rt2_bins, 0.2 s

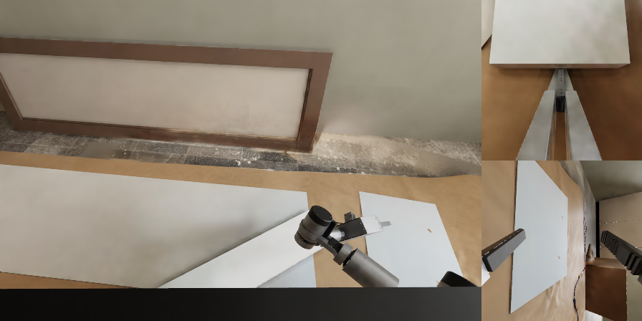R 466 -423 171, 29 -85 -44, -11 -48 87, 90. L 223 323 20, 23 -45 -86, -89 -45 0, 0. Base. Camera 143 -2 865, 66 0 -75, 0 -100 0

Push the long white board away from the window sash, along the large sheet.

0 128 128 128 128 128 128 6 136 114 128 125 127 128 255 128 128 128
